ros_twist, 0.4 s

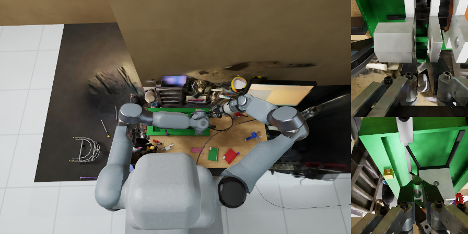R 441 -234 245, 2 67 -74, -100 5 2, 11. L 450 -173 258, 45 -8 -89, 6 100 -6, 12. Camera 60 -28 1460, 29 0 -96, -3 -100 -1

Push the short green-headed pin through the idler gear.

right_twist: {linear: {x: 0.001, y: 0.022, z: 0.000}, angular: {x: 0.00, y: 0.00, z: 0.00}}
right_gripper: {position: 0.000}
left_twist: {linear: {x: 0.000, y: 0.000, z: 0.000}, angular: {x: 0.00, y: 0.00, z: 0.00}}
left_gripper: {position: 0.010}
